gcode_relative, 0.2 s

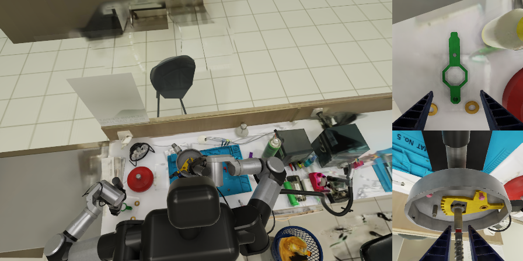R 361 -36 235, 44 27 -86, -53 85 -1, 25. L 229 380 62, 4 16 -99, 96 -27 0, 69. Camera -83 -35 1323, 50 -3 -86, -11 -99 -2

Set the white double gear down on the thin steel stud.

T1 G91 G1 X-1.0 Y-1.2 Z2.3 A-0.1 B0.0 C0.1 S26.2
